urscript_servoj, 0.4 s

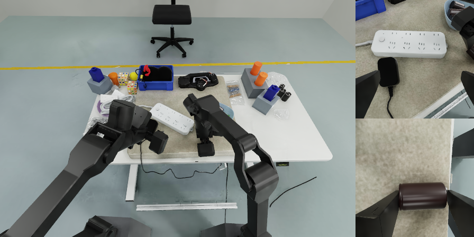R joints 27 121 104 -78 10 113, 359 -98 82, 1 -18 -98, -100 -8 1, 47. L joints -20 68 64 -36 6 5, 324 111 231, 67 -35 -65, -47 -89 0, 85. Camera 9 11 733, 58 1 -81, 5 -100 2
servoj([0.4662, 2.1045, 1.8202, -1.3610, 0.1664, 1.9637]) # right
rq_move(115) # right
servoj([-0.3570, 1.1914, 1.1117, -0.6340, 0.0974, 0.0830]) # left
rq_move(2) # left

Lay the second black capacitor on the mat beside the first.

servoj([0.4659, 2.0798, 1.8524, -1.3936, 0.1665, 1.9617]) # right
rq_move(76) # right
rq_move(1) # left
